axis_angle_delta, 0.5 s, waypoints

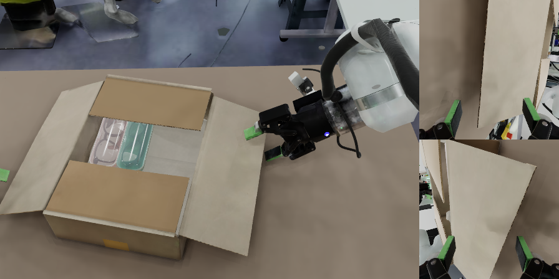R 478 -189 77, -5 85 -52, 3 -52 -85, 87. L 391 309 64, 3 -85 -53, 3 -53 85, 86. Camera -99 -88 826, 62 -1 -78, -1 -100 0

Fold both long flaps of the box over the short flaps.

right position: 0.0 2.8 0.5; rotation: -0.51 0.71 0.48 0.5; gripper: 8.7
left position: 0.2 -4.5 -0.5; rotation: 0.06 -0.46 0.89 0.3; gripper: 8.7
